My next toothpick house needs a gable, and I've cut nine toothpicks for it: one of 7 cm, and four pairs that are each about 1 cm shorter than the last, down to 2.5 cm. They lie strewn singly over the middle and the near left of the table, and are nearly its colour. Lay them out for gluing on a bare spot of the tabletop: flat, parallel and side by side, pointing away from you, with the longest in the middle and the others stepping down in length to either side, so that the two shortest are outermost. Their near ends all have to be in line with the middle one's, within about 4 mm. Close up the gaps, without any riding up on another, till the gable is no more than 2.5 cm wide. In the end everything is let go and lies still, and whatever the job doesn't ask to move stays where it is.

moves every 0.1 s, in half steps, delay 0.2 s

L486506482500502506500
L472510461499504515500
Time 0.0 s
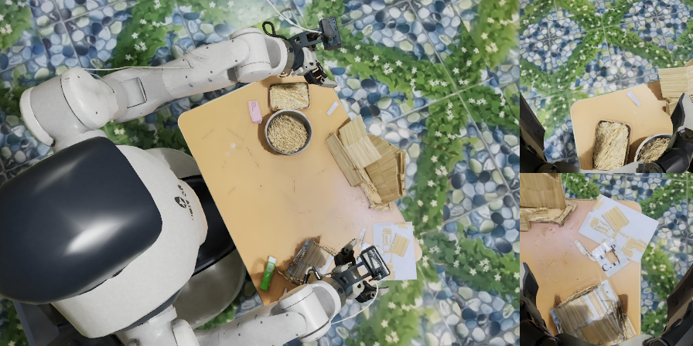C582 R568819244570560539549499413127e459812190 L547808366580558517522498402126e425798340

L454518431498508523500
L441522413496508528500
L435524402496510533500
L438522399497512531500
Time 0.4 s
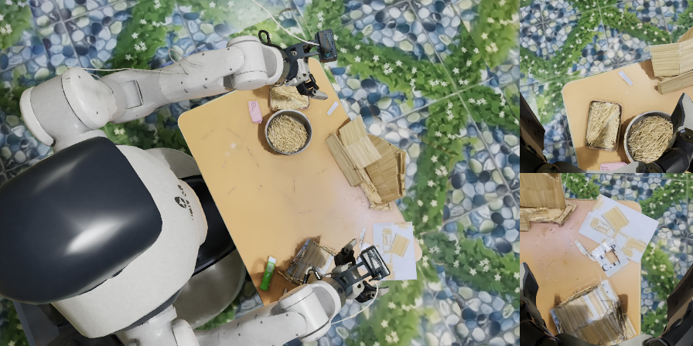C582 R568819244570560539549499413127e459812190 L539811357572568514519500402126e423799340

L438522399495512530500e499478553
L435524400494510532500e513408668
L435520417503512531500
L437522431508512531500
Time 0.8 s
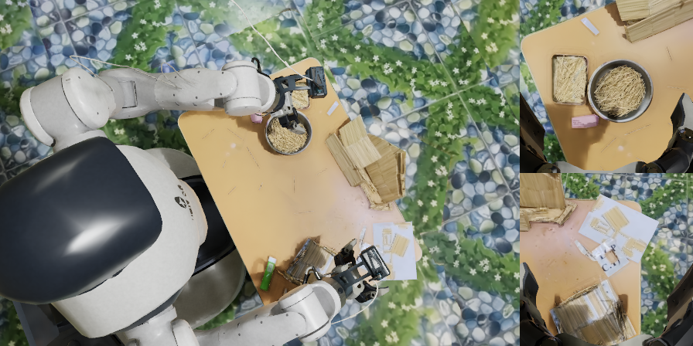C582 R568819244570560539549499413127e459812190 L524817332552585503513495401126e425793348

L458516443503510520500
L475508469504508512500
L487504484502504507500e520472516
hold
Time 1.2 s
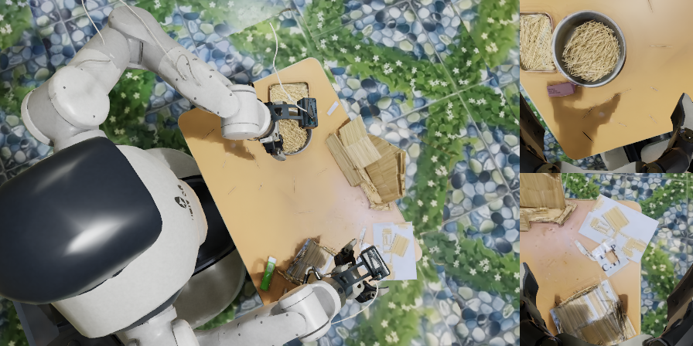C582 R568819244570560539549499413127e459812190 L515820322539592502508499400126e431778368

hold
hold
hold
Le507476515
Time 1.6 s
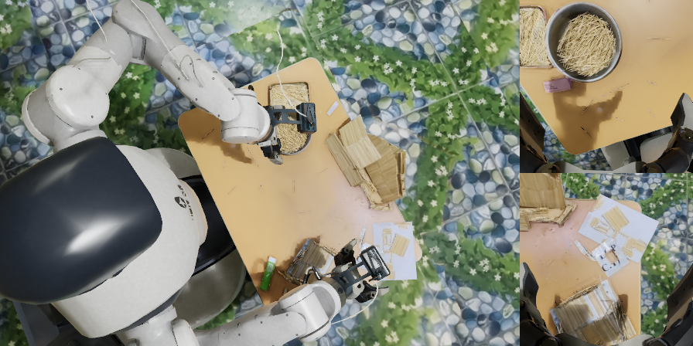C582 R568819244570560539549499413127e459812190 L514820321537593502507500400126e434774370

Le516450530
L500498504e521436534
L500500504e522432532
L500500506e525426531
L500500511e527416530
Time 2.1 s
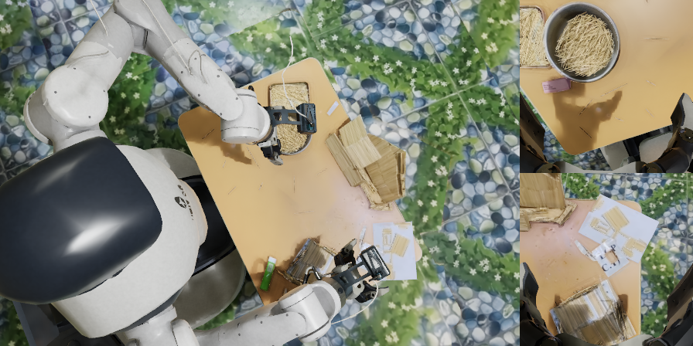C582 R568819244570560539549499413127e459812190 L514820320537593501505499400126e437766374

L499502513e529410526
L498502516e528408521
L497502518502494501500e528404517
L496502516502494501500e530400511
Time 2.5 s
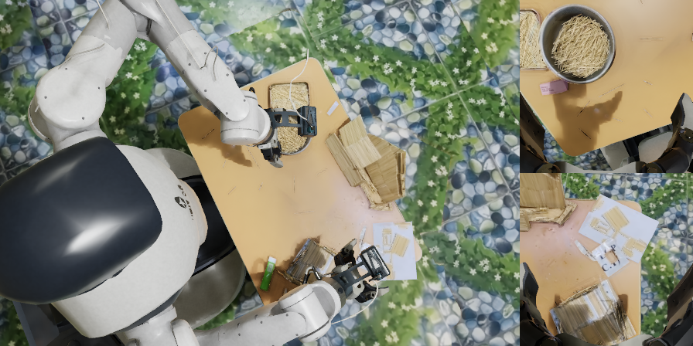C582 R568819244570560539549499413127e459812190 L515820319538593500504499400126e441756377

L497502514e536390505
L498502516e538386502
L498500516
L499500519504494500500
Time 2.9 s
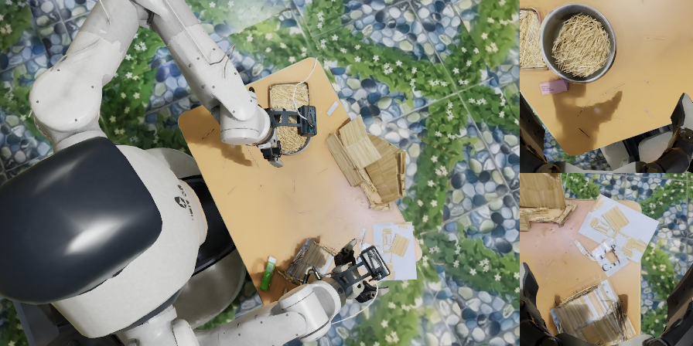C582 R568819244570560539549499413127e459812190 L514820319538593500504498400126e445746379

L497502514502494501500e513446499
L496502511e513448499
L499500519502494501500
L498500516500492500500
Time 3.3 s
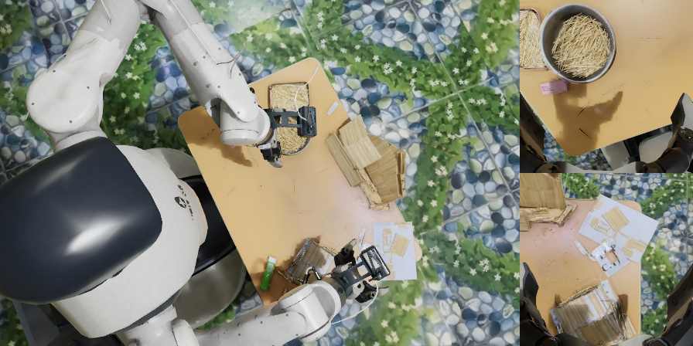C582 R568819244570560539549499413127e459812190 L514820319538593501504499400126e447740379

L498500516500492500500
L496502511
L495502507
L497500503
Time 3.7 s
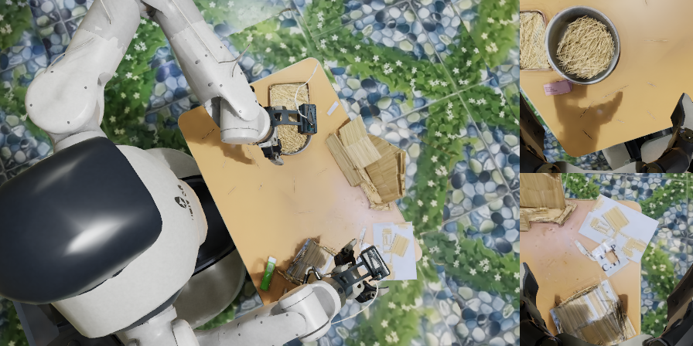C582 R568819244570560539549499413127e459812190 L515820320538592502505500400126e448737379

hold
hold
hold
hold
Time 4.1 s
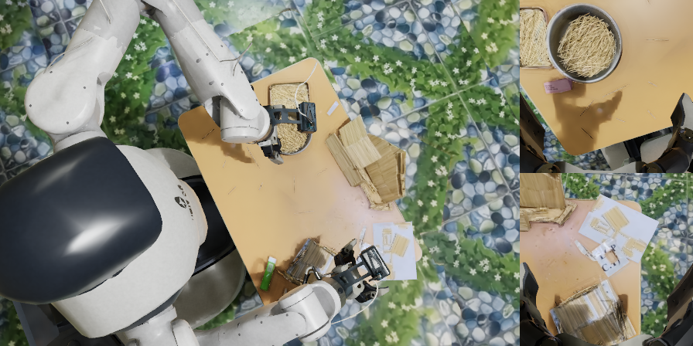C582 R568819244570560539549499413127e459812190 L514820321538593502507500400126e448736379

L490502498504518506460
L480504497506534511460
L467510496510556519460
L456516496514574525460
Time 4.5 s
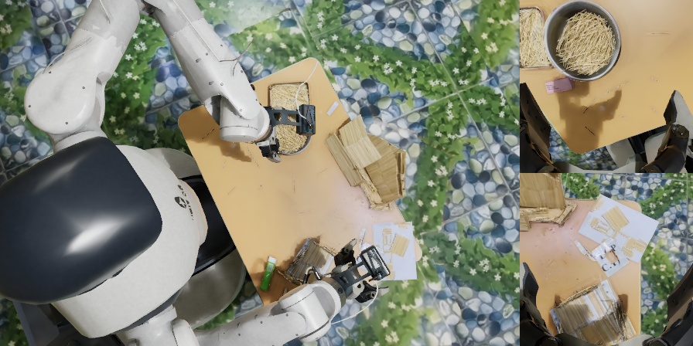C582 R568819244570560539549499413127e459812190 L512821320534594499494501400095e449732378

L457524501517574524460
L460528499515570523460
L462536498513562522467
L468540500513556518480
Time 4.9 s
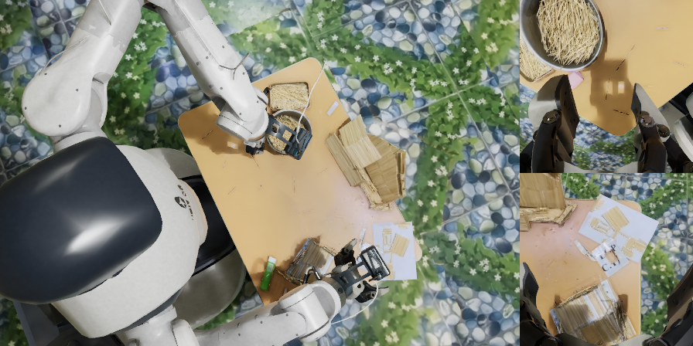C582 R568819244570560539549499413127e459812190 L505824319518598495449505414047e452726376

L470548499509548514492
L475552499508540514500
L482556497505528510500
L488556498503518508500
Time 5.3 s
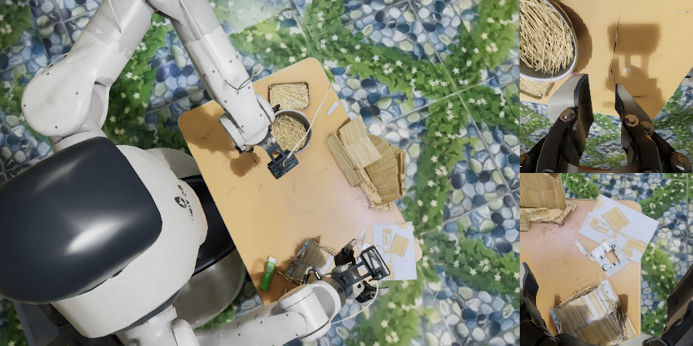C582 R568819244570560539549499413127e459812190 L499832319505600498420502441021e458725372

L490542498502508505500
L494528500
L498514499
L500506500
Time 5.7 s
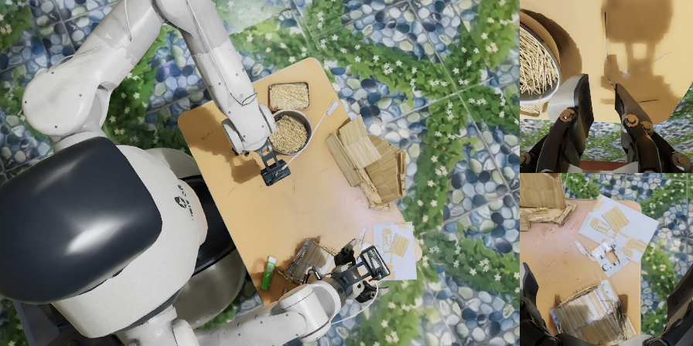C582 R568819244570560539549499413127e459812190 L497842318500600499413500450020e463729368

hold
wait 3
L504520489
L508540479500496500500
L506552479
